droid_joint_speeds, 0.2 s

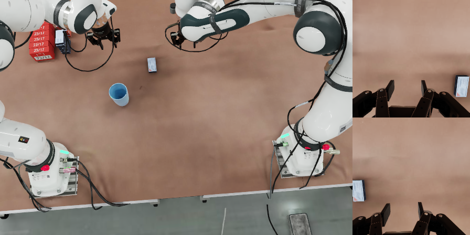R joints 28 24 18 -109 -9 131 49, 431 -88 138, -1 -2 -100, 4 -100 2, 58. L joints -20 14 -10 -128 2 141 -32, 476 264 115, -2 -2 -100, 5 -100 2, 58. Camera -277 4 1184, 34 -2 -94, -8 -100 -1

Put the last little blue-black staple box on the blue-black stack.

[-0.13, -0.18, -0.01, -0.26, 0.06, 0.09, -0.15, 0.35, -0.19, 0.16, -0.03, 0.08, 0.07, 0.08, -0.30, 0.35]
